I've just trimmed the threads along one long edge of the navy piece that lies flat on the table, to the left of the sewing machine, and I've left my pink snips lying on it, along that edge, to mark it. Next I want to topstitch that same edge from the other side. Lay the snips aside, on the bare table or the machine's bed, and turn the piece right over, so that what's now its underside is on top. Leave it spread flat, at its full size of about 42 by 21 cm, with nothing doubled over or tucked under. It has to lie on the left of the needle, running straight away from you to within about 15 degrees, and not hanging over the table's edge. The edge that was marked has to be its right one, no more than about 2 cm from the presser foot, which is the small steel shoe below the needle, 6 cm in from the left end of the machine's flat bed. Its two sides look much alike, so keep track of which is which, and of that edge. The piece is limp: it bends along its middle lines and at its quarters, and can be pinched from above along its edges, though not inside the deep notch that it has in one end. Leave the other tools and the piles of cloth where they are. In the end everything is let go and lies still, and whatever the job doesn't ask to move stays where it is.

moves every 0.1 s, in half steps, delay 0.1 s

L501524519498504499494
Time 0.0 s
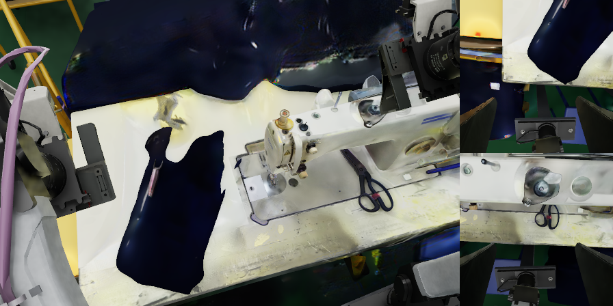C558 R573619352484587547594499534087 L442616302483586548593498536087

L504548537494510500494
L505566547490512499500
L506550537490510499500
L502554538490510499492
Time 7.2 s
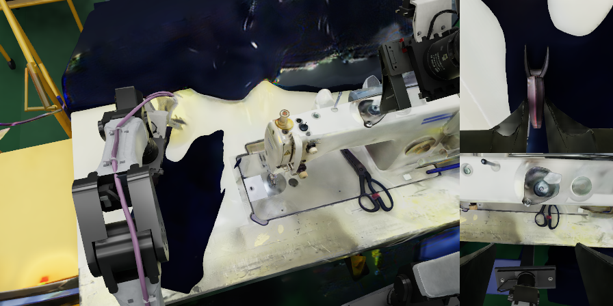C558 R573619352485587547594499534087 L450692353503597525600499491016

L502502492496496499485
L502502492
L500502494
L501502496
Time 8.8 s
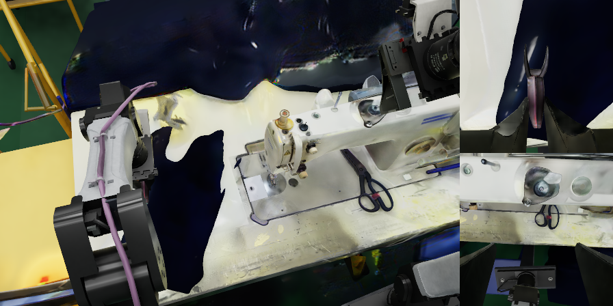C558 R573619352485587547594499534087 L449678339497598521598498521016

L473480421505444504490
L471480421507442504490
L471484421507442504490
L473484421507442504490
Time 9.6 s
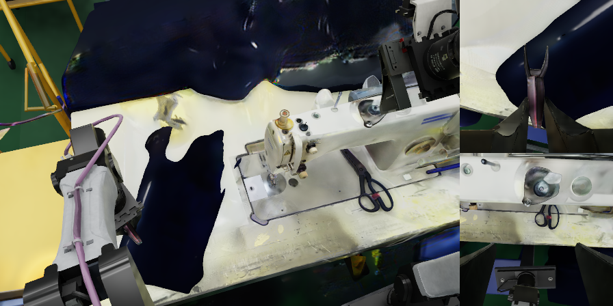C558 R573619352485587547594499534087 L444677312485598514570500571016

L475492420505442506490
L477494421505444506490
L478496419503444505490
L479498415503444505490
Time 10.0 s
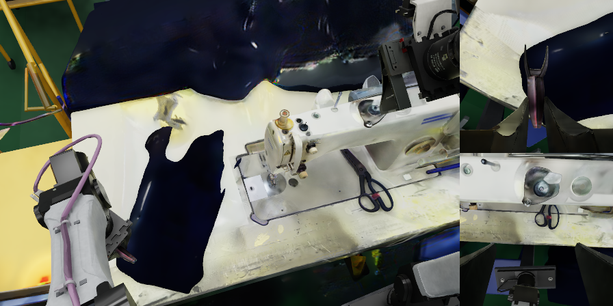C558 R573619352485587547594499534087 L441677301481598511550500586016

L481504422503444505490
L484510425501446504490
L487530438501458502490
L490544449501472502490
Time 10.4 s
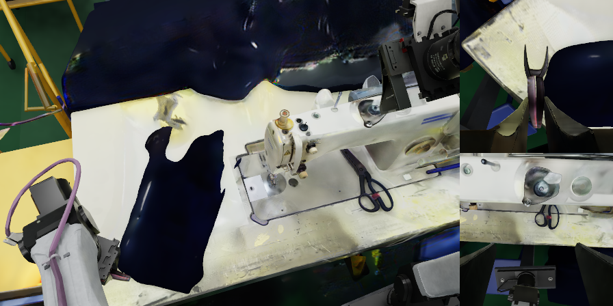C558 R573619352485587547594499534087 L439678290478597505525501597016

L495546461501482502490
L498540470501490502490
L497534480501494504490
L499530483
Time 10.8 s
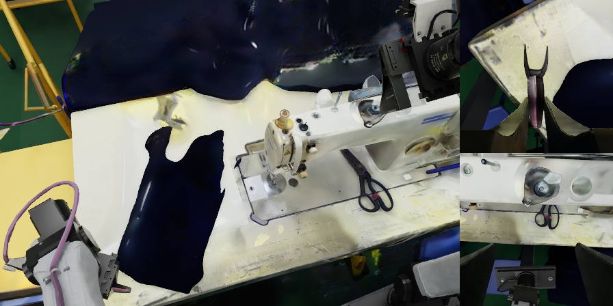C558 R573619352485587547594499534087 L438685286477597504517500599016

L499528483
L501528482
L501526482
L501526482
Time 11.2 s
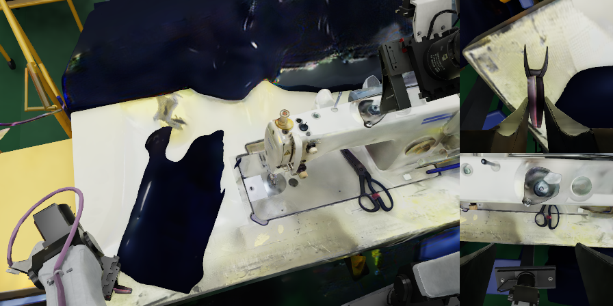C558 R573619352485587547594499534087 L438689286476597505516499599016

L501526484
L501524482
L501518482
L501512482
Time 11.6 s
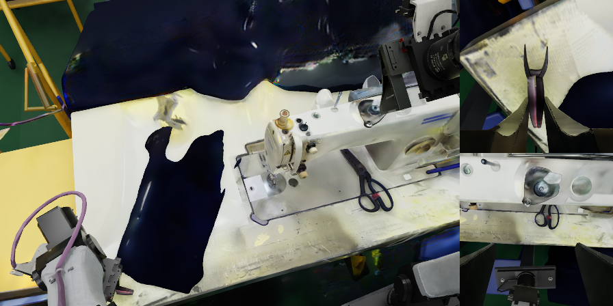C558 R573619352485587547594499534087 L438691286476597505516499599016

L501508484
L501508484
L501508484
L501508484
L499504487
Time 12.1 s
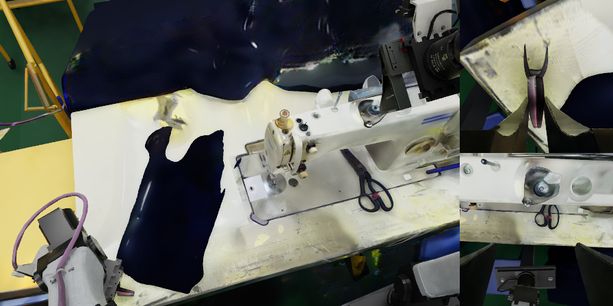C558 R573619352485587547594499534087 L438692285477597504516500599016

L496500493
L497498497
L498496499
L499496502
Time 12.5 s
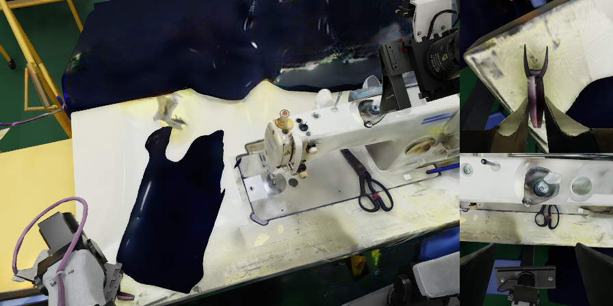C558 R573619352485587547594499534087 L438693284476597502515501599016

L499496502
hold
hold
hold
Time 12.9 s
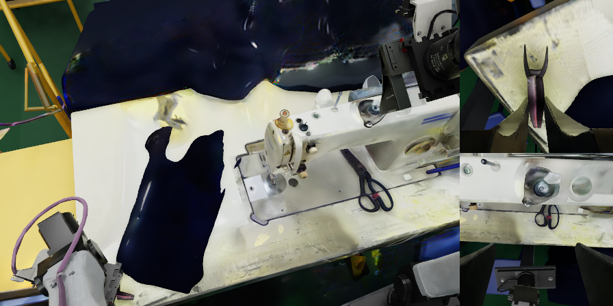C558 R573619352485587547594499534087 L438693284476597503515501599016

hold
L500500500500500500521
L500500500500500500521
L500500500500500500518
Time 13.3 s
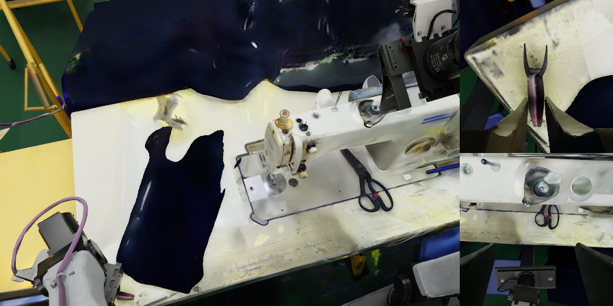C558 R573619352485587547594499534087 L438693284476597503515501599027

hold
hold
hold
L499452504
L497404510
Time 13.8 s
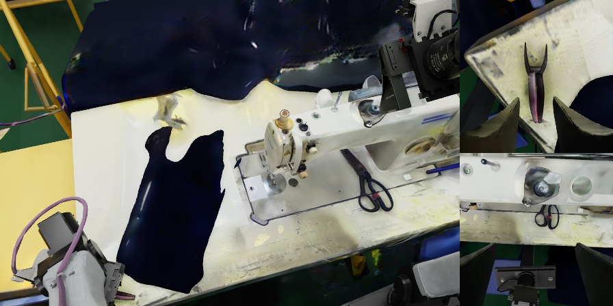C558 R573619352485587547594499534087 L439692283476597502515501599036

L490392543505512504500
L480406576512522508500
L496450580505538504500
L508482581499548498500
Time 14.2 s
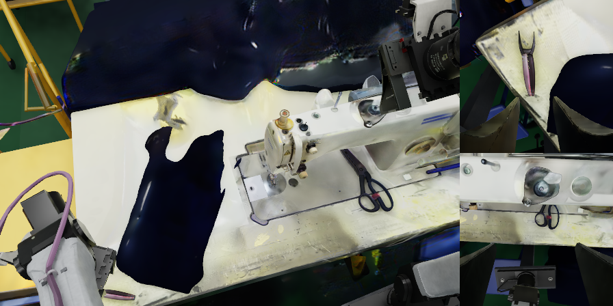C558 R573619352485587547594499534087 L437677288475597505519500598036

L514500583495554494500
L514504587497558495500
L515502594499560496500
L514504598502562494500
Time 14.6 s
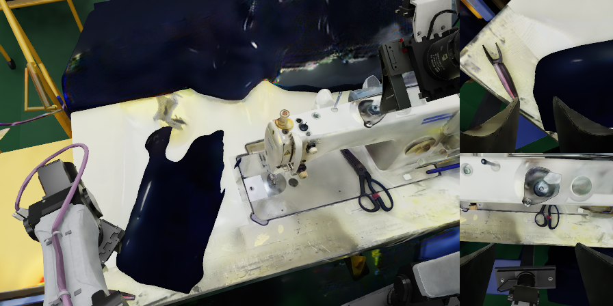C558 R573619352485587547594499534087 L438677301477597508546503589036

L515504598502562494500
L518506597500562494500
L520506597500562494500
L520508597500562494500
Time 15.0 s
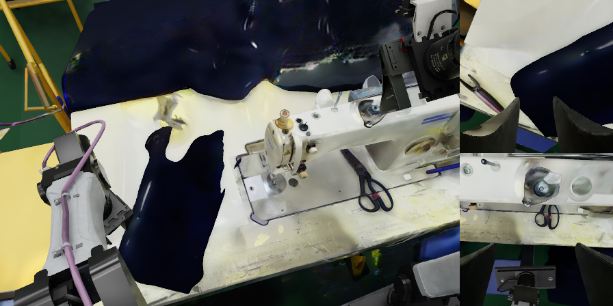C558 R573619352485587547594499534087 L438678316481597514569503572036

L523508594500562494500
L523508592498564493500
L525510593498564493500
L525512593498564493500
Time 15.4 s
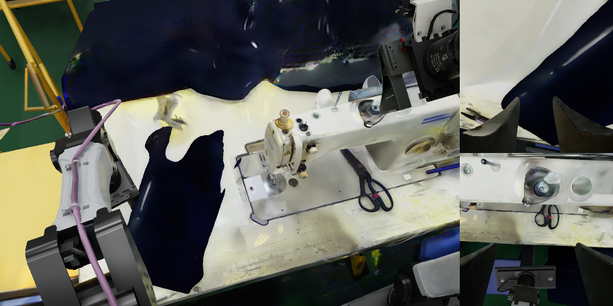C558 R573619352485587547594499534087 L438679328485597517584504553036

L525514593498564491500
L527514593498564491500
L527514587500560492500
L527514579500556492500
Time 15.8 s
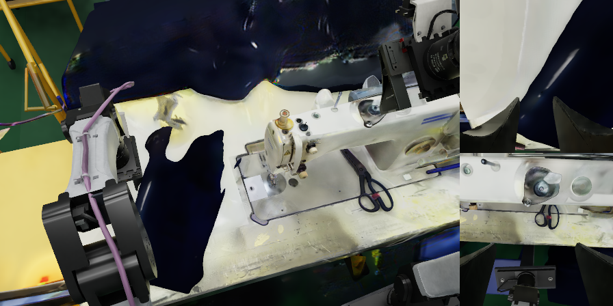C558 R573619352485587547594499534087 L439680342492598518596503528036

L527512566500548492500
L524512548502536494500
L524512540500530494500
L523512536500528492500
